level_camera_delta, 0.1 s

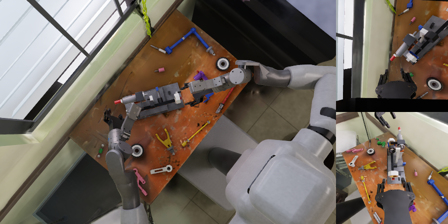R 85 1179 144, -74 64 -20, -27 -1 96, 59. L -201 1135 66, -19 79 58, 78 48 -40, 45. Camera 1330, 1 100 7, 100 -1 0

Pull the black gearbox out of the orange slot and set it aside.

R500500500500500500499 L507498510492516506499
